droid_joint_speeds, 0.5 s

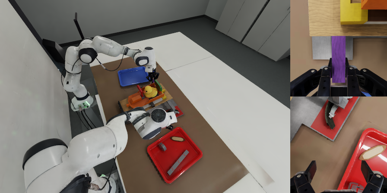R joints 13 -9 2 -141 10 153 -24, 523 -253 137, 31 17 -94, 52 -85 2, 88. L joints -19 25 -1 -93 -13 127 80, 678 190 101, 8 -20 -98, -100 -2 -8, 25. Camera 245 -528 951, 26 55 -79, 90 -43 0

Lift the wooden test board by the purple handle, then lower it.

[0.00, 0.01, 0.01, 0.00, -0.01, 0.00, 0.01, 0.00, 0.00, 0.00, 0.00, 0.00, 0.00, 0.00, 0.00, 1.00]
